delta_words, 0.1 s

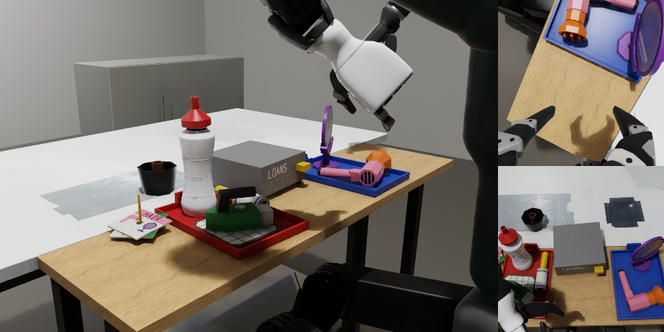R 300 142 1163, 4 97 -23, -95 11 30, 54, tips 21 60 204, 18 132 202, 3 69 135, -20 76 137, -43 84 138. L 198 151 766, 27 74 62, 67 32 -67, 61, tips 4 74 186, 9 155 181, 20 97 133, 42 104 129, 65 111 125. Camera 349, 0 29 96, 100 0 0

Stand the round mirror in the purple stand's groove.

done
